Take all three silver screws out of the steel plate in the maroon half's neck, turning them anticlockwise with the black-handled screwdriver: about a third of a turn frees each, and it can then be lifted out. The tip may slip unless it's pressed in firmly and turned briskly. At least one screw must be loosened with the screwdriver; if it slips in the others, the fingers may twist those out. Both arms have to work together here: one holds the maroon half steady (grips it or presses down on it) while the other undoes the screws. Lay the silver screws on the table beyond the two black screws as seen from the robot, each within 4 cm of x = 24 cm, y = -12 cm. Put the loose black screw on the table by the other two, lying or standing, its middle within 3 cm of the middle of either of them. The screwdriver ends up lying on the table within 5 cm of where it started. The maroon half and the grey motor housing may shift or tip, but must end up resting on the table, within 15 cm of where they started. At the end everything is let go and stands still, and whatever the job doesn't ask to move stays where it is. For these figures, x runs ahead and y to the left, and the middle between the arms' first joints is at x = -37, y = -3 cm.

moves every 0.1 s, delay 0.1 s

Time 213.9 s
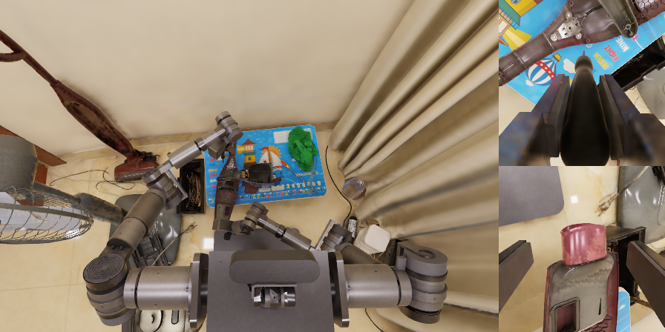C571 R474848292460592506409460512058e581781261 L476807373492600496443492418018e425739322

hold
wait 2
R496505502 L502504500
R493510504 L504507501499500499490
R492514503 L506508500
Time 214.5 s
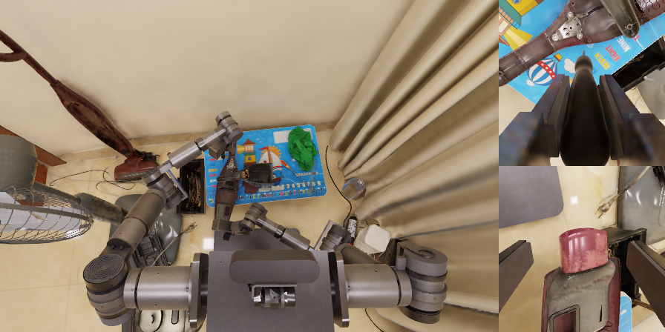C571 R473850292460592506409460512058e579781261 L477808373492600496443492418018e425739322

R491517502 L506508499499500500490e514507495
R493515501 L506507498e514509494
R495512500e490497493 L508506495
R497506500e493498493 L504503497
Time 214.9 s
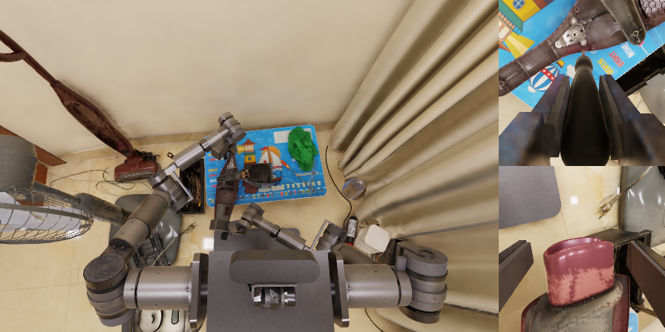C571 R470856293460592506409460512058e576779261 L479811373493600495443492418018e429741321

R498501497
hold
hold
R500500500500500500460
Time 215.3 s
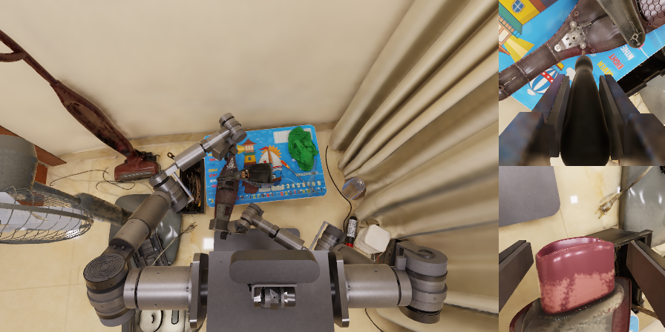C571 R469857293460592506409460512058e574779260 L480811373493600495443492418018e429742320

R500500500500500500460
R500500500500500500463
R500500500500500500465
R500500500500500500465
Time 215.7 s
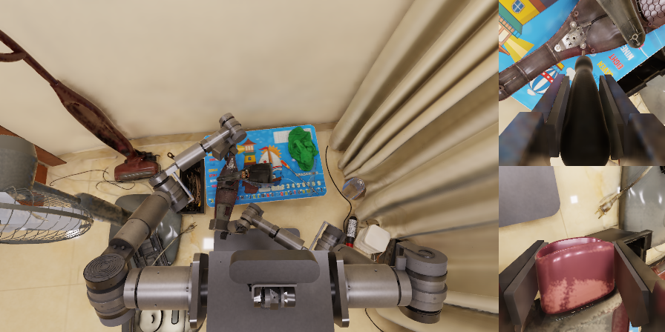C571 R469857293460592506409460512036e574779260 L480811373493600495443492418018e429742320

R500500500500500500465
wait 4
L501502499
L502505497
L503505497
L503503498
L502502499
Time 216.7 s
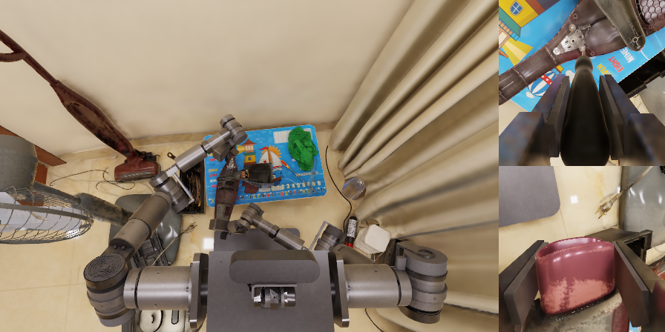C571 R469857293460592506409460512036e574779260 L481813372493600495443492418018e430743320

L501503500
L500502500e505504497
Le504504497
L502501498
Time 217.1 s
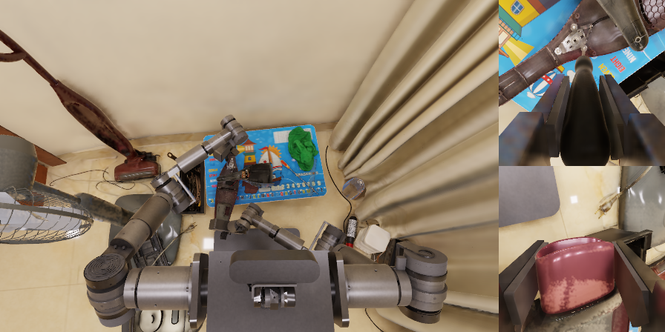C571 R469857293460592506409460512036e574779260 L481813372493600495443492418018e431743319

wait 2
L500498500
L499497500
L498497500
L496497501
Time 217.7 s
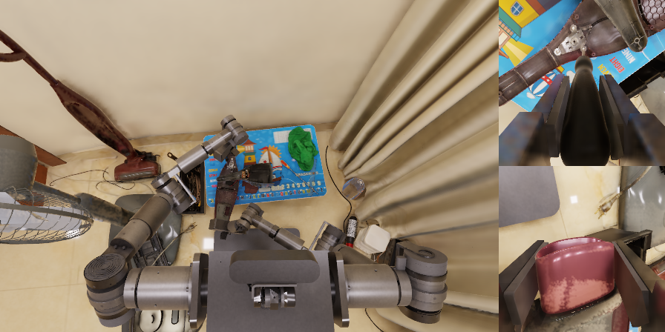C571 R469857293460592506409460512036e574779260 L481813372493600495443492419018e431744319

L499499500
L502501498
L503502498
L503502498
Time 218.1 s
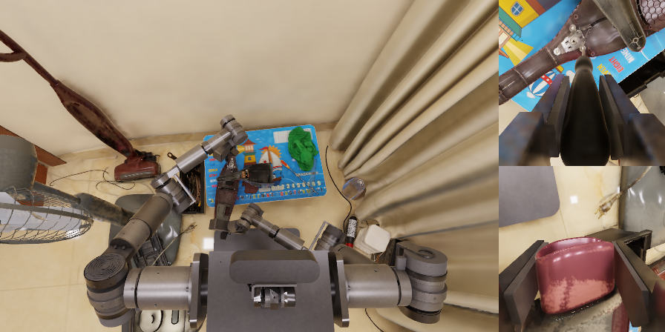C571 R469857293460592506409460512036e574779260 L481813372493600495443492418018e431744319

L502502499
L501502500
hold
hold
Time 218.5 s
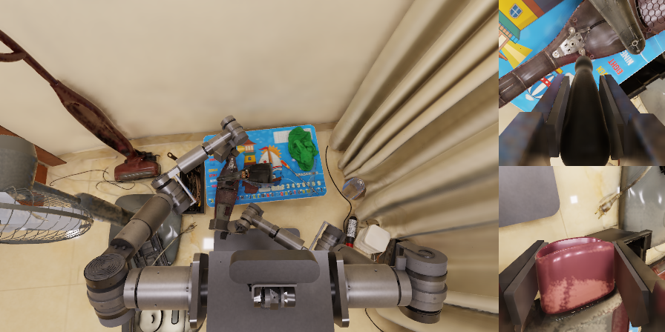C571 R469857293460592506409460512036e574779260 L481813371493600495443492418018e431744319

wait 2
L500498500
L500497500
L497497503
L494498506
L498499503
L501501499
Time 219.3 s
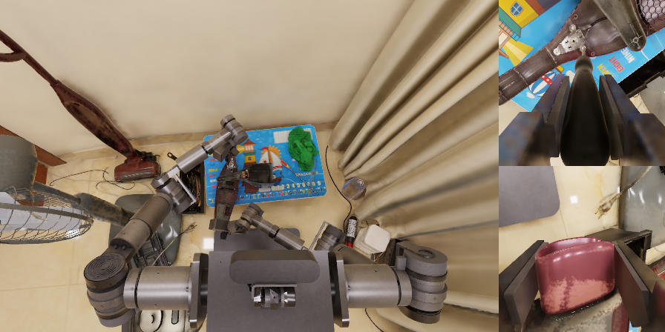C571 R469857293460592506409460512036e574779260 L481813372493600495443492419018e431744319

L503502498
L503502498
L502502499
L501503500
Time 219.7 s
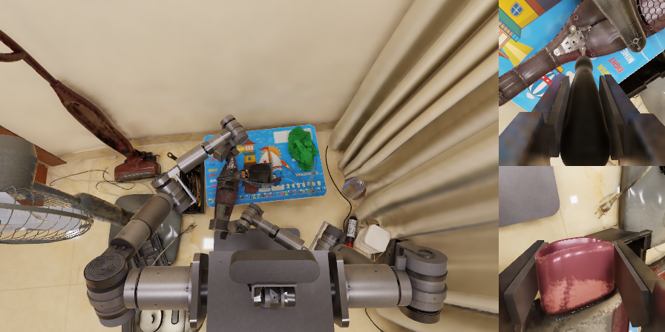C571 R469857293460592506409460512036e574779260 L481813372493600495443492418018e431744319

hold
hold
hold
hold
hold
L500501500
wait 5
L500501500
hold
hold
hold
hold
L498501497502500498490
L495501494504500496490
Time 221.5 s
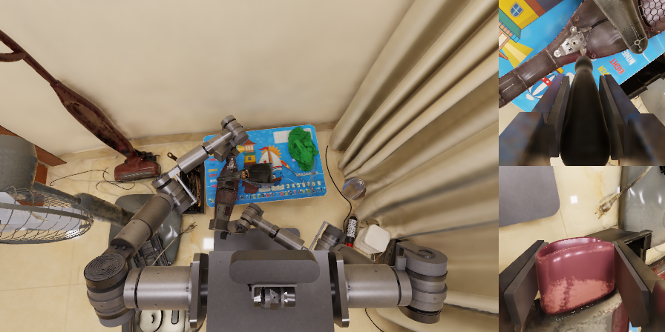C571 R469857294460592506409460513036e574779260 L482814371494600496442494418018e429746318

L491503490506500494490
L489504489508500493490
L488505488508500494490
L488504488507500494490e476530473
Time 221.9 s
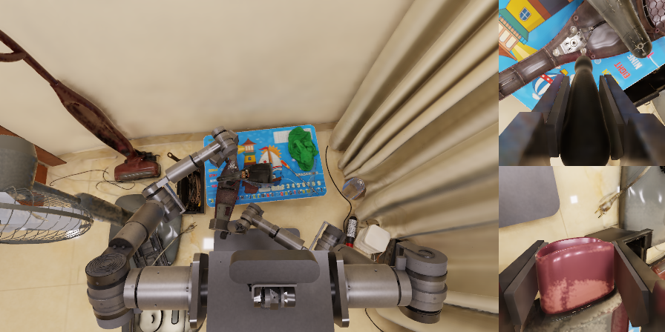C571 R469857294460592506409460513036e574779260 L479814368503600506442506419018e420754312

L492503493504501496490e489520481
L498504496
hold
hold
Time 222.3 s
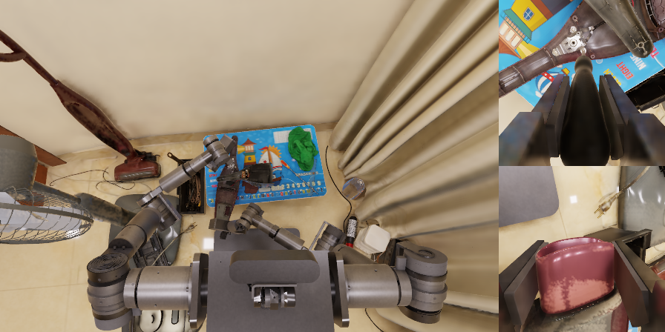C571 R469857294460591506409459512036e574779260 L477815366507599512442514420018e415761306

hold
L500500500499489499490
L500500500498478498490
L501500500497465496490
L502500500497455495490
L503501499497453494490
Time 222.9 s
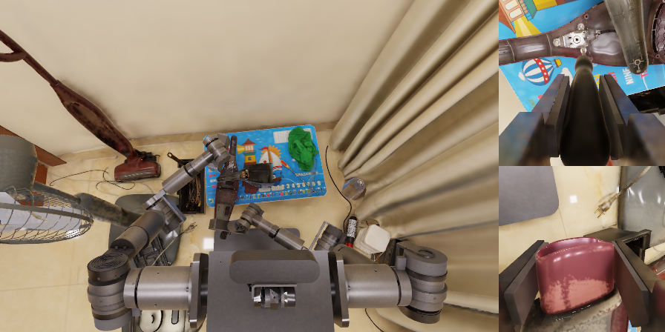C571 R469857294460591507409459511036e574779260 L476815367507599512482513402018e419764303

L502501499496453494490
L503500499496454494490
L503500499497453494490e515505492
L503500499497453494490e511503494
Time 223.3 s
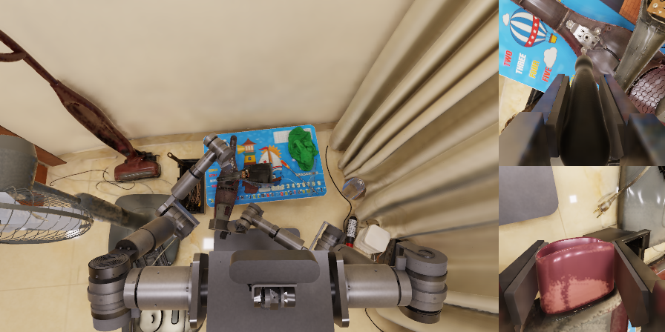C571 R469857294460591507409459512036e574779260 L476815367506599512563505422018e431768297

L499499501497454495490
L501499499497454494490
L503499498497453493490e514502492
L502500498496453494490e509501496
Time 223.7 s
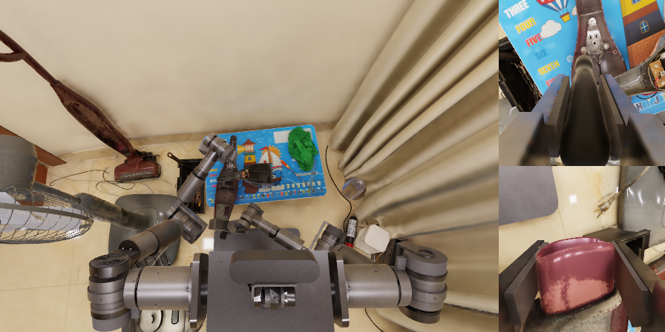C571 R469857294460591507410459512036e574778260 L476814367507599512599495486018e438770293

L498500500497454495490
L502499500499475497490
L504500498499496498490e500500500
Le494500503
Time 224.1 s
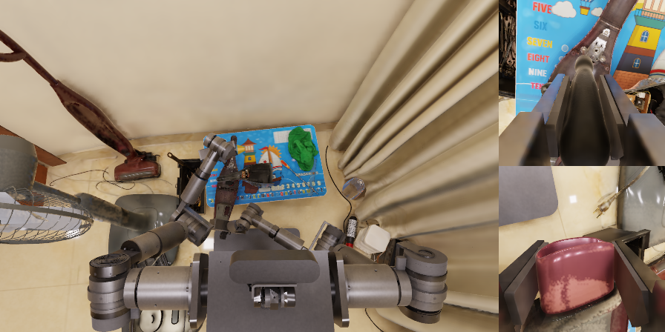C571 R469857294460591506410459512036e574778260 L476814367507599512596490527018e442770291

L498500501
hold
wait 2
L500498500500502501490
L499497500500504501490
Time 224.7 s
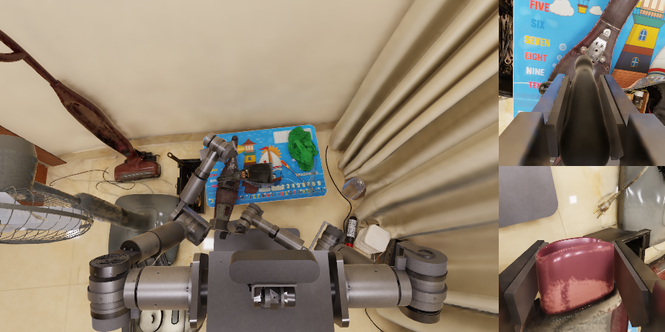C571 R469857293460591506410459513036e574778260 L476814367507599511596490526018e440770292

L499496500500503500490e481498509
L499495500e477498511
L495494501
L497494500
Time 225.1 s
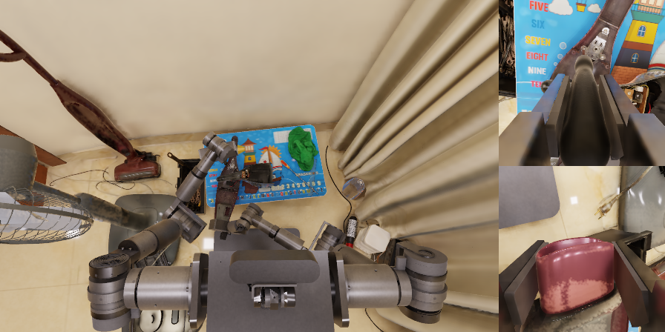C571 R469857293460592506409460512036e574778259 L476813366507599511597490523018e435769295

L500496500e490498505
Le490498505
L497500501
hold
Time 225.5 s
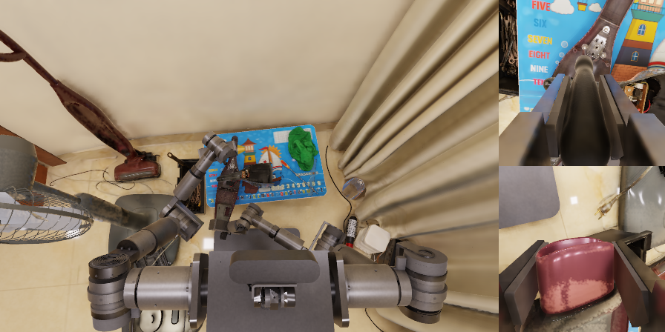C571 R469857293460592506409460512036e574778259 L476811366507599510597491523018e433768296

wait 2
L500499501500505500490
L499498502500509501490
L498495504500519502490
L499492505500529502490e472483524
